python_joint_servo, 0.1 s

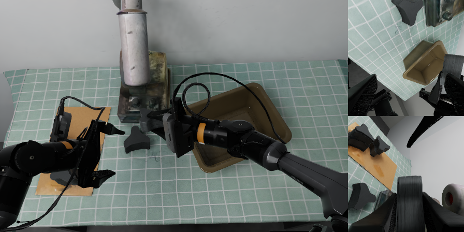R joints 39 91 -55 -67 -28 -4, 288 68 243, 36 87 -34, 56 9 82, 32. L joints -5 60 -49 -32 62 -67, 210 163 244, 31 -48 -82, 84 -25 47, 93. Camera -7 6 853, 45 2 -89, -2 -100 -3
right.servo_j([0.681, 1.585, -0.952, -1.178, -0.495, -0.076])
right.gripper.move(0.032)
left.servo_j([-0.093, 1.042, -0.861, -0.561, 1.088, -1.164])
left.gripper.move(0.093)

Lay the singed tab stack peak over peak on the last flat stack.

right.servo_j([0.646, 1.688, -1.035, -1.202, -0.578, -0.132])
right.gripper.move(0.028)
left.servo_j([-0.074, 1.066, -0.881, -0.470, 1.094, -1.220])
left.gripper.move(0.094)
